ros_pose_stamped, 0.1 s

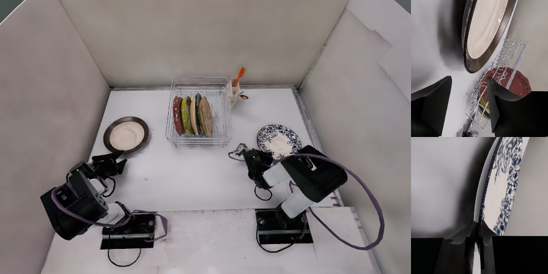R 289 -306 25, 79 -39 -48, 38 -31 87, 7. L 280 381 56, 87 -5 -49, 50 7 87, 47. Camera -105 8 852, 52 -2 -86, -3 -100 0
right_pose: {position: {x: 0.2893, y: -0.3064, z: 0.0251}, orientation: {x: 0.754, y: 0.412, z: 0.293, w: 0.420}}
right_gripper: {position: 0.0065}
left_pose: {position: {x: 0.2801, y: 0.3810, z: 0.0564}, orientation: {x: 0.599, y: 0.624, z: 0.328, w: 0.381}}
left_gripper: {position: 0.0471}

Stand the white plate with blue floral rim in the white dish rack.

right_pose: {position: {x: 0.2987, y: -0.2963, z: 0.0827}, orientation: {x: 0.767, y: 0.382, z: 0.339, w: 0.389}}
right_gripper: {position: 0.0000}
